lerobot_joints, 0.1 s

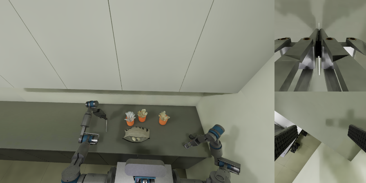R joints 142 -48 -94 -118 70 141 2, 341 -401 208, 23 4 -97, 58 -81 10, 92. L joints -139 -80 99 -53 -29 92 -8, 628 429 54, 12 -25 -96, 8 -96 26, 0. Camera -41 18 1283, 67 4 -74, 5 -100 -1
{"right_j1.pos": 142.3, "right_j2.pos": -48.3, "right_j3.pos": -93.9, "right_j4.pos": -117.7, "right_j5.pos": 70.0, "right_j6.pos": 140.9, "right_j7.pos": 2.2, "right_grip.pos": 99, "left_j1.pos": -138.6, "left_j2.pos": -79.7, "left_j3.pos": 99.4, "left_j4.pos": -52.7, "left_j5.pos": -28.7, "left_j6.pos": 92.5, "left_j7.pos": -7.9, "left_grip.pos": 0}

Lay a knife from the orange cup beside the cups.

{"right_j1.pos": 142.3, "right_j2.pos": -48.3, "right_j3.pos": -93.9, "right_j4.pos": -117.7, "right_j5.pos": 70.0, "right_j6.pos": 140.9, "right_j7.pos": 2.2, "right_grip.pos": 99, "left_j1.pos": -135.8, "left_j2.pos": -78.9, "left_j3.pos": 96.4, "left_j4.pos": -54.1, "left_j5.pos": -30.7, "left_j6.pos": 89.5, "left_j7.pos": -6.0, "left_grip.pos": 0}
